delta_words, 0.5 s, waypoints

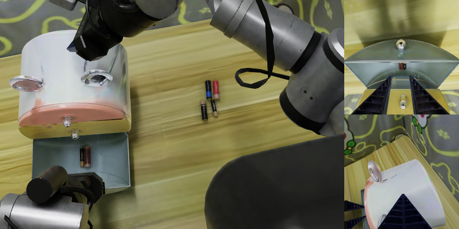R -188 698 403, -72 69 3, 20 17 97, 0. L -193 879 197, -2 92 38, -100 1 -8, 35. Camera 988, 0 93 36, 100 0 0

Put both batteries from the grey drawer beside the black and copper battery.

R right 1 up 12 away 2 tipaway 1 L left 2 down 2 away 24 tipnear 1 tipright 1 open 1
